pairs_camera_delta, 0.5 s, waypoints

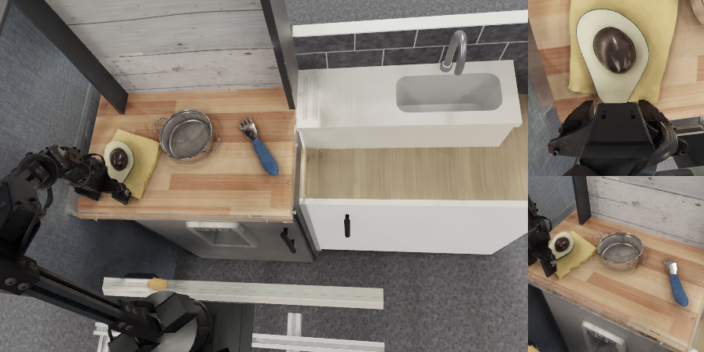R -274 34 779, 20 36 91, 96 12 -25, 51. Camera 700, -18 -35 -92

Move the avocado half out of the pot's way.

position x=+0 y=-16 z=+4 rotation rx=+0.7 ry=+1.4 rz=+3.7
